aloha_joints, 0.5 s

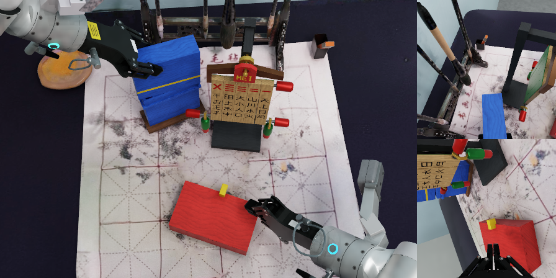R joints 21 53 -60 -123 132 -16 -29, 370 -30 85, 56 60 -57, -38 -42 -82, 0. L joints -83 34 82 -57 -40 28 -62, 588 116 188, 17 -63 -76, -97 -26 0, 35. Camera 164 52 808, 41 -3 -91, -6 -100 0
[-1.448, 0.590, 1.439, -1.000, -0.706, 0.481, -1.075, 0.49, 0.361, 0.926, -1.054, -2.151, 2.310, -0.276, -0.513, 0.00]

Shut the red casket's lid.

[-1.410, 0.662, 1.391, -1.169, -0.761, 0.609, -0.921, 0.00, 0.361, 0.926, -1.054, -2.151, 2.310, -0.276, -0.513, 0.00]
